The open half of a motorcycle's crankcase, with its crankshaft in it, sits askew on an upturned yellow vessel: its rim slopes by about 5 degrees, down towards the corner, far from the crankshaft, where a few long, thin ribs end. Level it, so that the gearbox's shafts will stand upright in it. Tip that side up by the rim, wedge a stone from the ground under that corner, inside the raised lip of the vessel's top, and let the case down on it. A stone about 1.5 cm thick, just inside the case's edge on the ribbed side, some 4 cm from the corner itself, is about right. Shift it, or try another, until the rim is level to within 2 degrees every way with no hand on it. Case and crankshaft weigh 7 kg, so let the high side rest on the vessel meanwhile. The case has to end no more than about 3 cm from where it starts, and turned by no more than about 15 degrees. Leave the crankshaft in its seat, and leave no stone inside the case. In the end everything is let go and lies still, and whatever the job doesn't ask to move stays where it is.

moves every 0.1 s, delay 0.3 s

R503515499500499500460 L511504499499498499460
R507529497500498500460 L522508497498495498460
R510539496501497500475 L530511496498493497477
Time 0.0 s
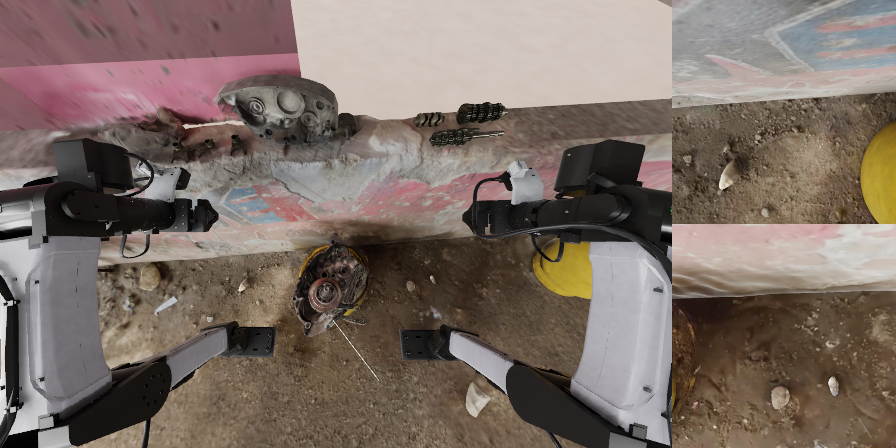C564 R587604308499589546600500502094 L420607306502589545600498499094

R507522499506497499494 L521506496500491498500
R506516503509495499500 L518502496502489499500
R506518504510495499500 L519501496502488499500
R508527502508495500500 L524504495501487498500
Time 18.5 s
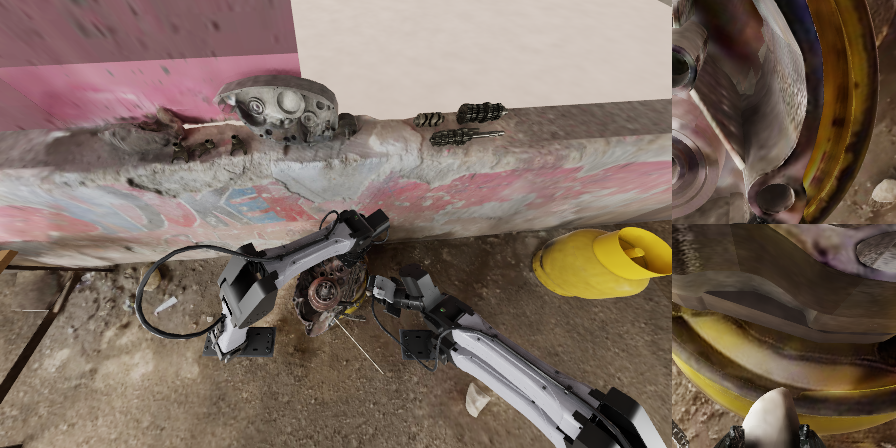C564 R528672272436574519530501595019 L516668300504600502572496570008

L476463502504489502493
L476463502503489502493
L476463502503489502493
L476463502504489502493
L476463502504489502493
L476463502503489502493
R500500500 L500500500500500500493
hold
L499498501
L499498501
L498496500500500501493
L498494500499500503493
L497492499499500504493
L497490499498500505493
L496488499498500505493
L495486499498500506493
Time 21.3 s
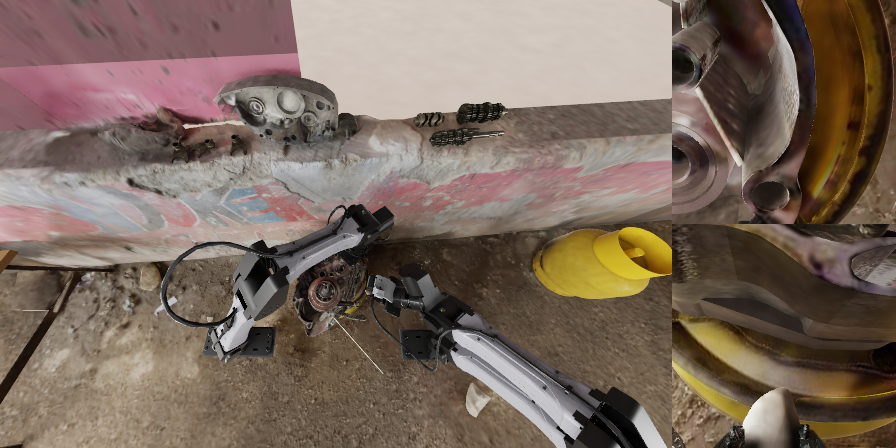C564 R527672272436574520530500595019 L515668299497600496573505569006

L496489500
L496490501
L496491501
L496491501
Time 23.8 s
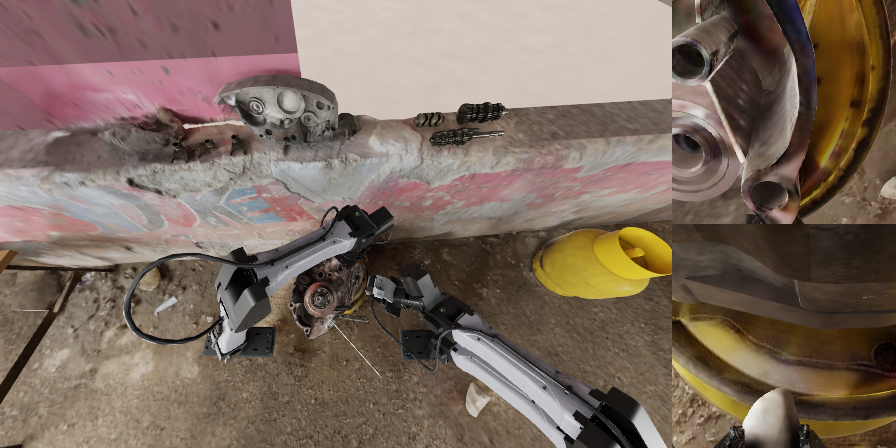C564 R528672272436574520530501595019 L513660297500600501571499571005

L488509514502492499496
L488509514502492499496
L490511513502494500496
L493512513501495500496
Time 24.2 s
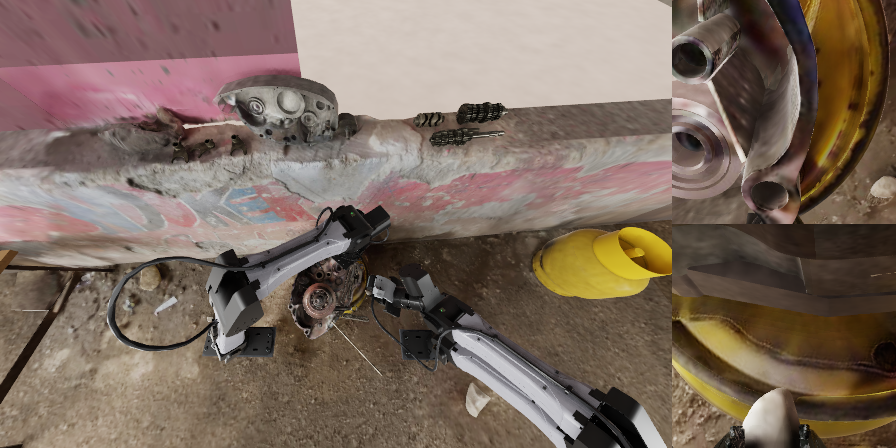C564 R528672272436574520530501595019 L511658297502600503568496574005

L495514512501496501496
L496514512501497501496
L496514512501497501496
L496514512501497501496
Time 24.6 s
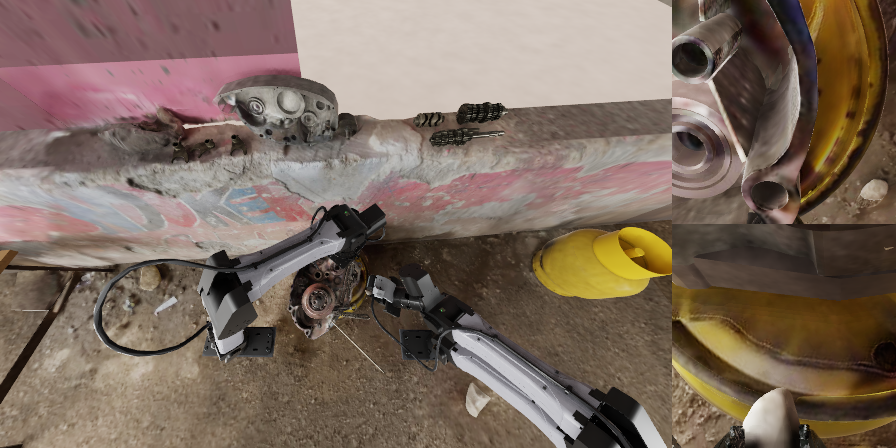C564 R528672272436574520530501595019 L510657298503600504565495576005

L497513511501497501496
L498513510
L498512510
L498512510
L499512509
L499512508
L500512508
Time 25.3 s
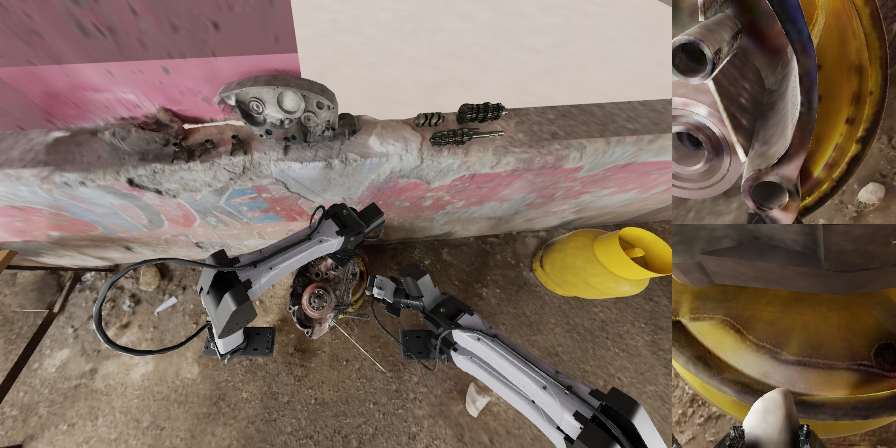C564 R528672272436574520530501595019 L509657299503600503564495577005

L500511508
L499511508
L499511508
L500511508
L500511508
L499511508
L500511508
L500511508
L499512508
L499513508
L498514508
L498514508
L498513508
L498512507
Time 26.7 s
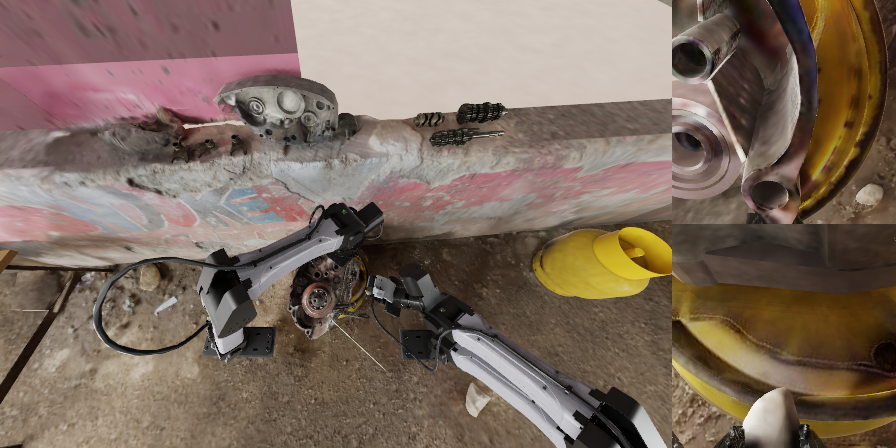C564 R528672272436574520530501595019 L509658299504600503563495577005

L498511506
L498511506
L498511506
L498511506
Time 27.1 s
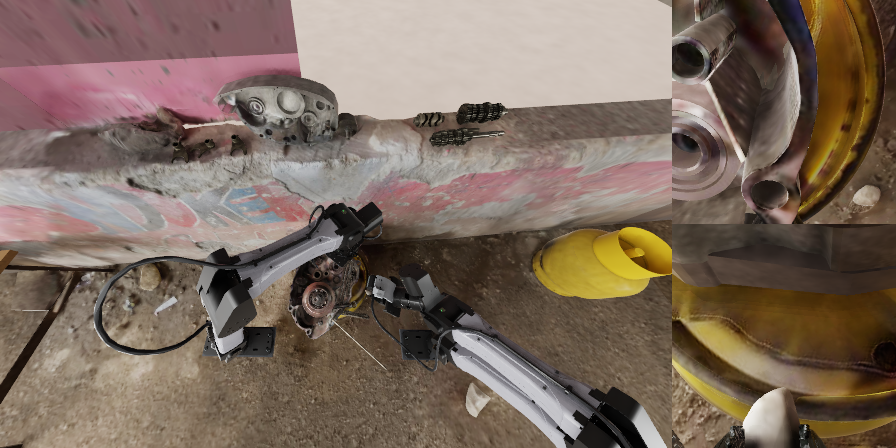C564 R528672272436574520530501595019 L509658299504600504563495578004

L498511506
L498511506
L498511506
L498511506
L498511506
L498511506
L498511506
R491501505499500501500 L498512506
R481502509498500501500 L498514506
R474502514498501502500 L498515506
R473499519500502503500 L498516506
R479494519503504505500 L498516506
R483494518505503505500 L498516506
R486498514504503504500 L498516506
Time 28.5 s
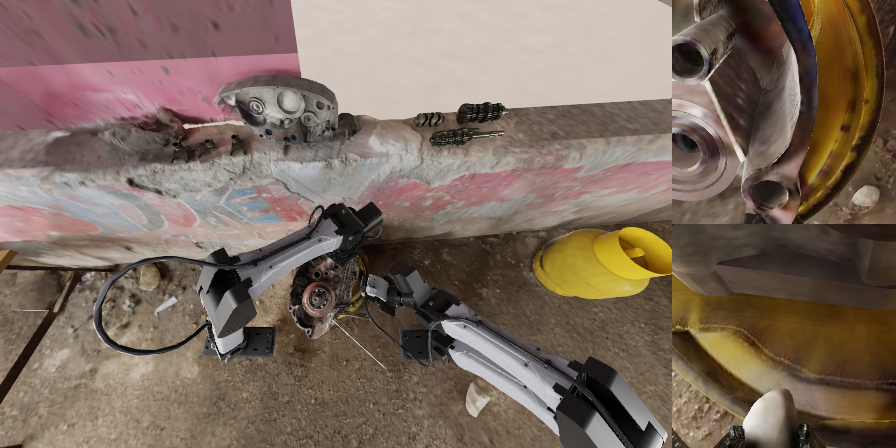C564 R523676272438578512528507596019 L509658299504600504563494578004

R489503511503502503500 L498516506
R491504509503502503500 L498516506
R493500509504502504500 L498516506
R494501507504502503500 L498516506
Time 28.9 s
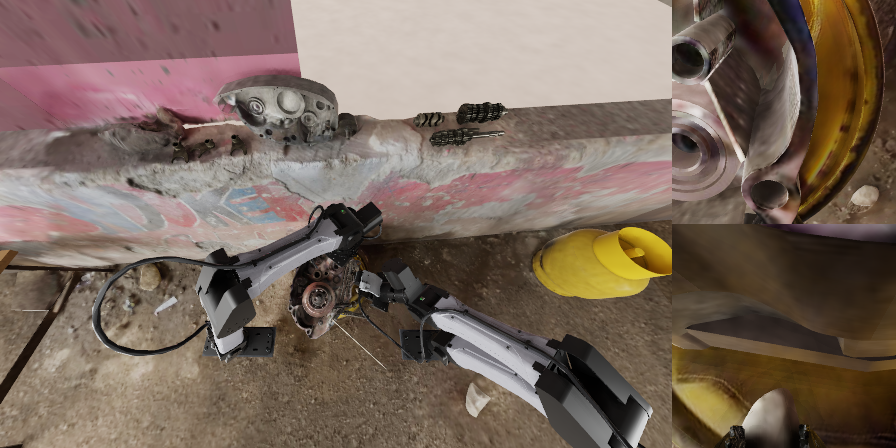C564 R519676274437577513529507596019 L509658299504600504563494578004

R495504505503502502500 L498516506
R496508502502502502500 L498516506
R497508502502502502500 L498516506
R499506501502502502500 L498516506
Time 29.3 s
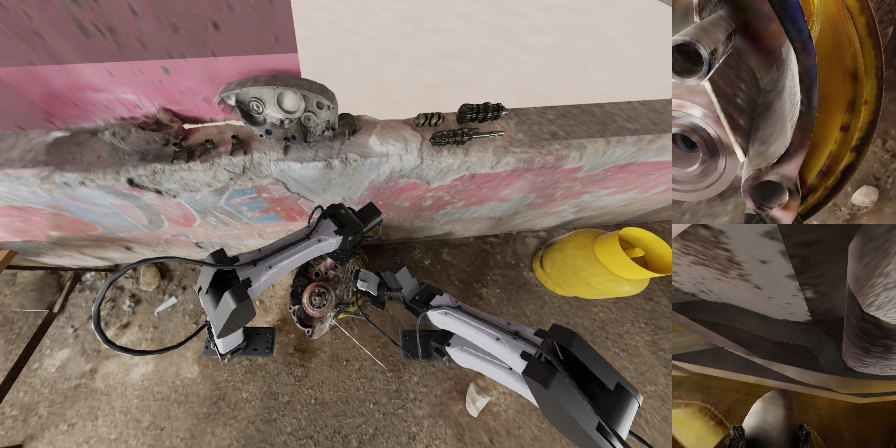C564 R517677276436576515529506596019 L509658299504600504563494578004

R502506500 L498516506
R504506499 L498516506
R504507498 L498516506
R504507498 L498516505
